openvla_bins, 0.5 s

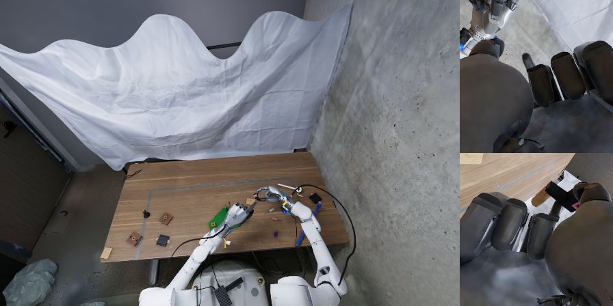R 160 256 1247, -89 41 22, 6 56 -82, 20, tips -67 -151 218, -67 -180 219, -31 -144 124, -10 -148 121, 4 -150 111. L 119 286 1117, 61 -25 75, 15 -90 -42, 30, tips -52 141 226, -49 180 227, -23 143 133, -4 147 129, 11 154 117. Camera 1311, -3 -66 -75

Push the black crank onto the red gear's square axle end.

131 127 82 107 97 178 0 128 128 128 128 128 128 128 128 128 128 128 128 128 128 128 131 119 121 131 139 111 87 128 128 128 128 128 128 128 128 128 128 128 128 128 128 128
